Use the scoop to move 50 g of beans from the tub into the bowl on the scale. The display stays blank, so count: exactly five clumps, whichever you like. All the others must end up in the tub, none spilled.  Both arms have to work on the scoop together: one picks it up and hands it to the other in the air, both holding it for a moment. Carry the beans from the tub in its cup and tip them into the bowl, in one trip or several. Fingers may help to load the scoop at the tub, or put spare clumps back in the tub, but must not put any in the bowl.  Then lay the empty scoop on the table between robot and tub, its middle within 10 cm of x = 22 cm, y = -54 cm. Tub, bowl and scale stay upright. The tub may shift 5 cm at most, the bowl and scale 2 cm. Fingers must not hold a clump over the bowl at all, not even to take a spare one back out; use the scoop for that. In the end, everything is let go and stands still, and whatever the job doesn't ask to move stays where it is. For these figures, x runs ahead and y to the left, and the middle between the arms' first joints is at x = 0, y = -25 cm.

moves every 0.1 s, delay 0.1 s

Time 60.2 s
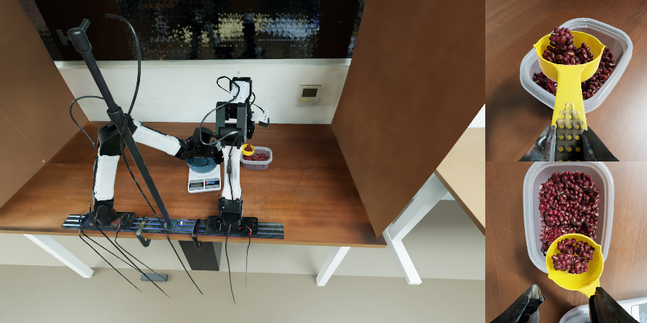C542 R506653461515599505491506401030 L482672449574549546553499415018

R539497493499494497530 L464471491501499495490
R536500490498491497531 L461474487499498495490
R535501486497489497515 L460480486497497495490
R534501483497488496500 L459484485493495494490
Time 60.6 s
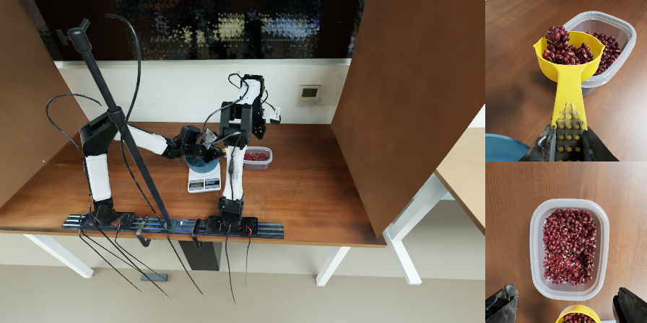C542 R518650460517598507494508400060 L470667447574548547554499416018

R532504479496486496500 L457487482490493494490
R531506477496486496500 L456489480488491493490
R531508476495485496500 L456490480487490492490
R530508476495485495500 L456492480486489492490
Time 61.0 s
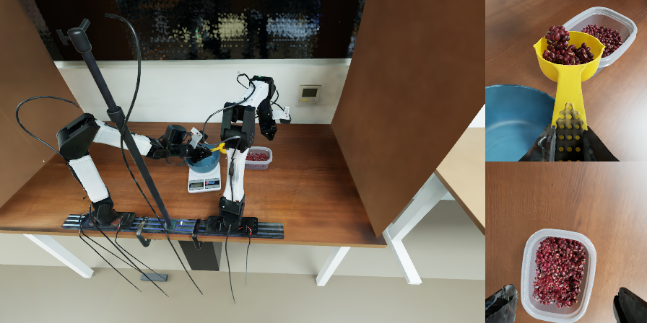C542 R528649455521597509505508400060 L457664443573549549560489421018

R529508476494485495500 L455494480485489493490
R531508474494484495500 L456494479483488492490
R533508473494483495500 L456494480482487491490
R526508477494486497500 L467496484485489491490
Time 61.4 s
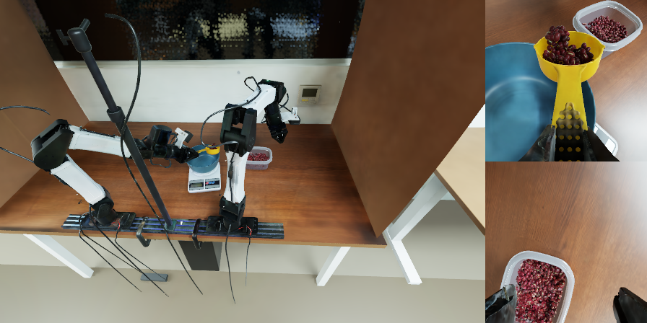C542 R538649449526596511518507402060 L443661437569552550568475431018

R519508482494488498500 L478501487483490491490
R515509486495489499500 L485506488480490491490
R511510489496492500500 L489511489476489490490
R506510491497495501500 L495509491475489488490
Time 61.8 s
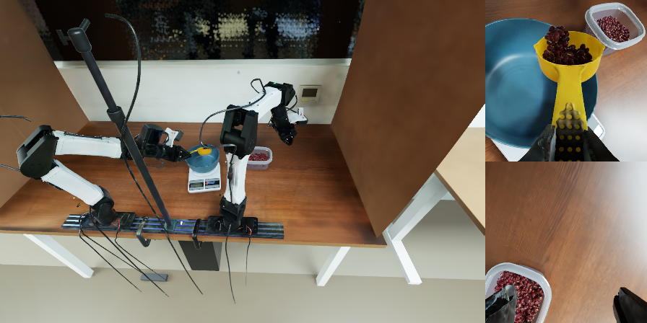C542 R544648445528595512529503404060 L437661435568555549573459445018

R502510494498497501500 L498509492474489488490
R501510495 L500510493473490488490
R501510495 L502510494473490488490
R501509495 L504506495474490488490
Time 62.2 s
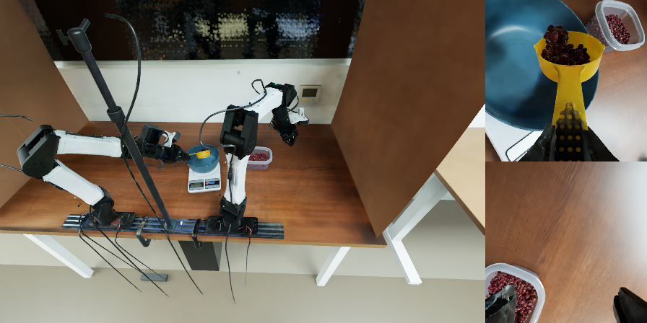C542 R545649444529595512532502405060 L436664434569559542573441465018

R501508496 L505501496475489487490
R501504498 L505497497476488485490
R500503499 L505493498477487483490
L505492499479487482490
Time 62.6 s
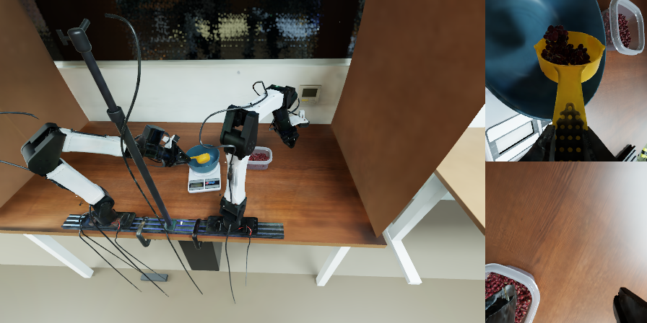C542 R546650443528595510532501405060 L436666433571561536567427490018

L504494498479487482490
L501500495477487483490
L498506493475487484490
L497509492475487485490
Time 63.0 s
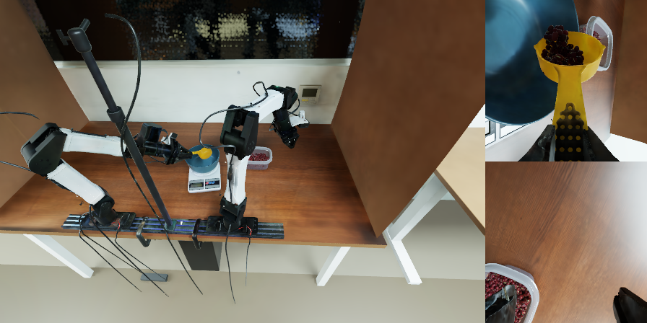C542 R545651443528596510532501405060 L439661435577551537551415511018

L497508492475487485490
L497508492475487485490
L496509493475486485490
L496509493475486485490
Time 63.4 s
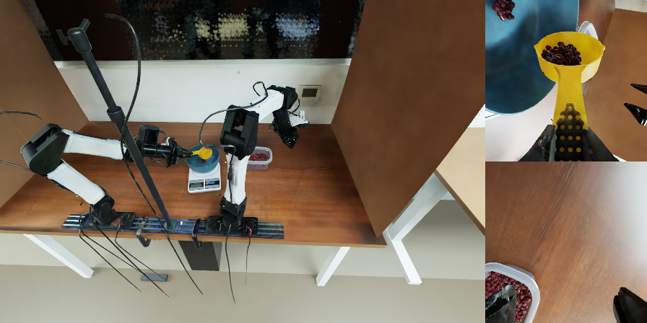C542 R545651443527596511532501405060 L440660435581544539533411533018

L495509494478489488490
L495508495481491492490
L492500499488497500490
L489492503494502506490
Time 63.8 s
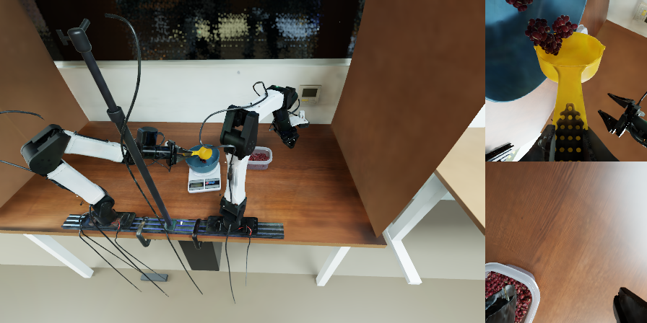C542 R545651443527596511532501405060 L439660435581542540518416552018

L489473511502507510490
L494455515510511509490
L496455512513512507490
L497463508513512506490
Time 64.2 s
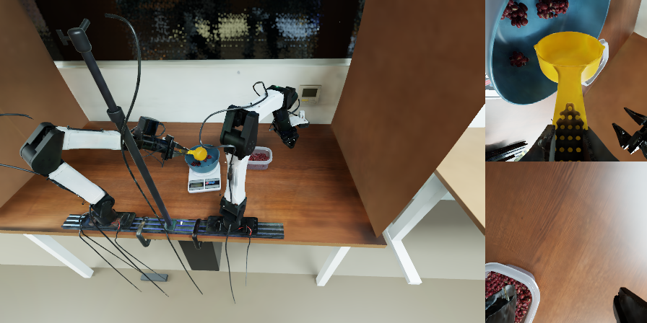C542 R545651443527596511532501405060 L435657439575557533532425557018

L496473506510511506490
L497478506509509506490
L498483506507508505490
L498488504505507505490
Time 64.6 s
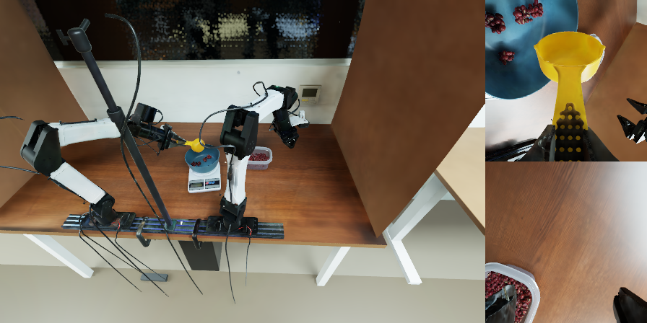C542 R545651443527596511532501405060 L433649442574560530543424549018

L498491503504505503490
L499491503504505503490
L498491502504504503490
L498491503504504503490
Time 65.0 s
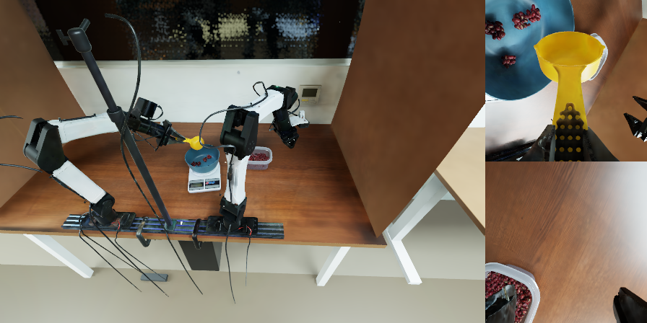C542 R545651443527596511532501405060 L432646443572563529549425545018

L498492502503504503490
L499495502502503502490
L500497501502502501490
hold
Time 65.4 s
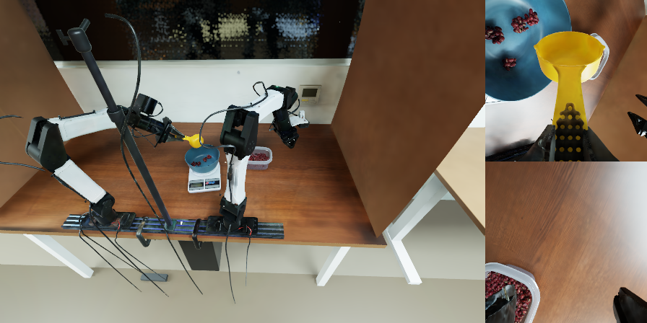C542 R545651443527596511532501405060 L432644444571565528552426542018

hold
L500498499
L500498499
hold
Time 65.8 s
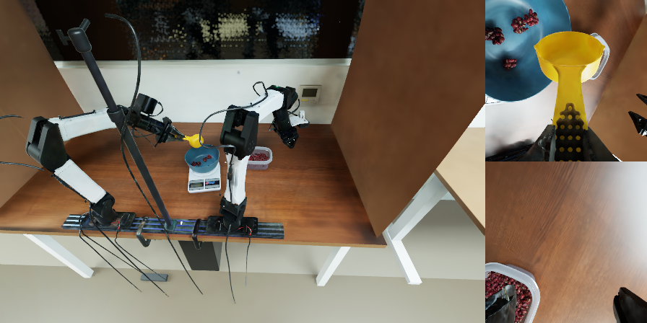C542 R545651443527596511532501405060 L432644444571565528552426541018

hold
hold
L504500498503502500490
L509501496505504500490
L520505492510508502490
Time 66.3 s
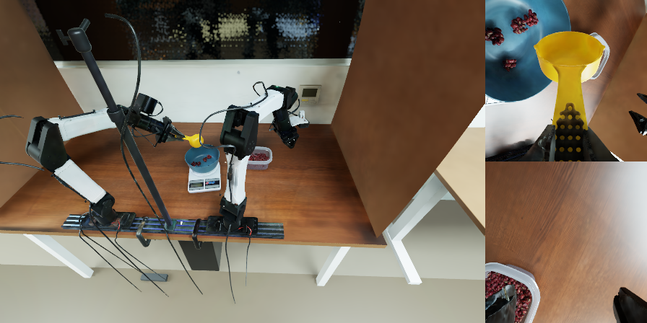C542 R545651443527596511532501405060 L432644444571565528553425540018

L529509488514511503490
L535516483517513505490
L534524483518514507490
L533531482518513509490
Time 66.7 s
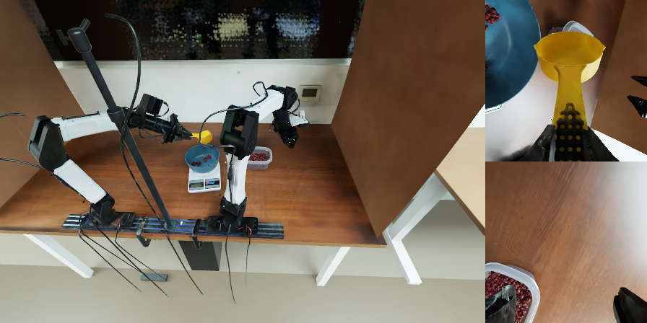C542 R545651443527596511532501405060 L443641442576558530555419519019

L532532483518513510490
L532531483519513510490
L532530484520513509490
L532529484521514509490
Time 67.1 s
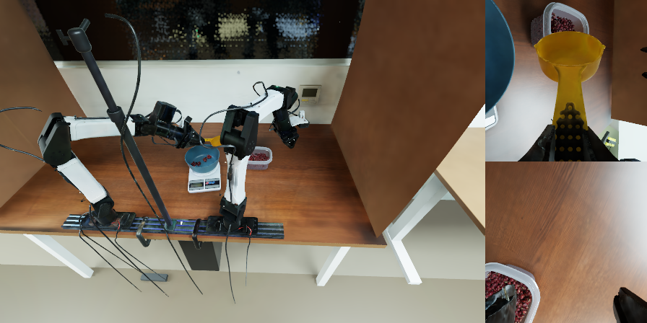C542 R545651443527596511532501405060 L456645437578556529560420492019

L531529483521514509490
L532527484521514509490
L534523484522514508490
L536518486523514507490
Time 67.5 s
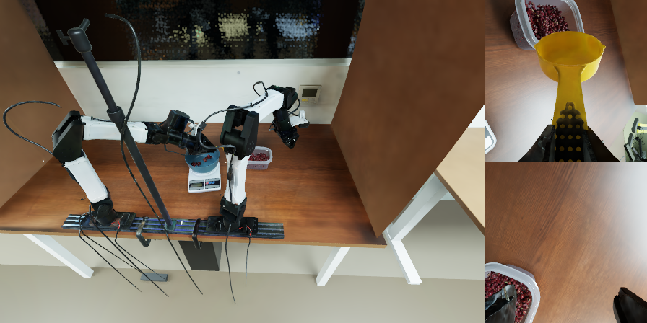C542 R545651443527596511532501405060 L468652432579556527562429467019

L538511487524515505490
L539508487525515504490
L539509487525515504490
L539510486525515505490
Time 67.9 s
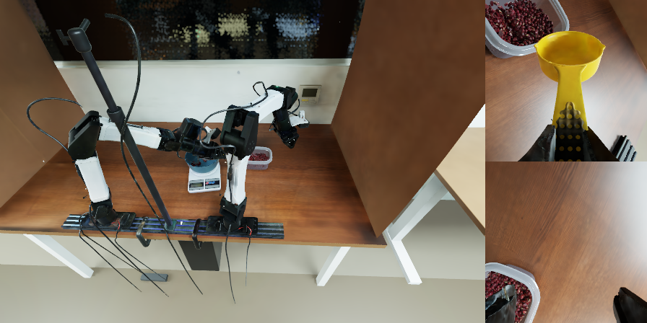C542 R545651443527596511532501405060 L481656427580554525557442442018

L539511486524515505490
L539510485524515504490
L540510485524515504490
L535518486525514503490
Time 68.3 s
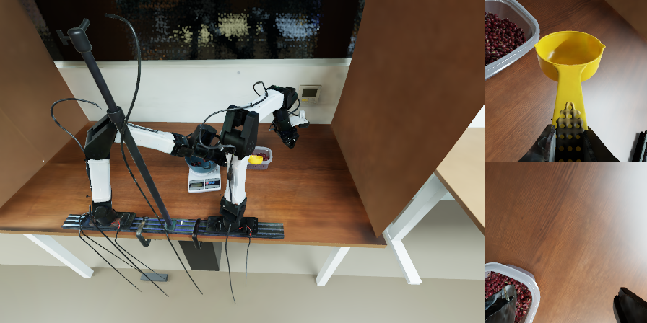C542 R545651443527596511532501405060 L494660423582553523548460422018

L530525488525513502490
L518537492522509501490
L509545495520505501490
L500551495517503502490
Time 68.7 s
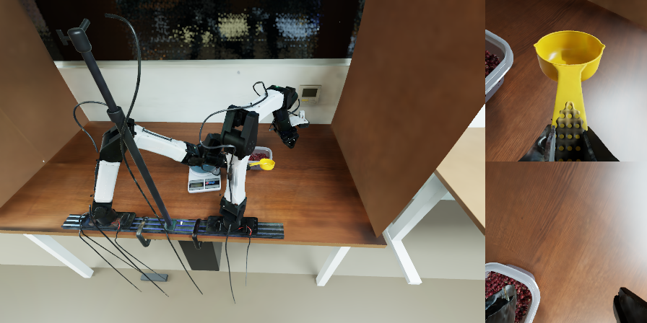C542 R545651443527596511532501405060 L504665421586545524536479409019

L493564493514502505490
L491569493512501505490
L490561493510500505490
L489553492507500505490
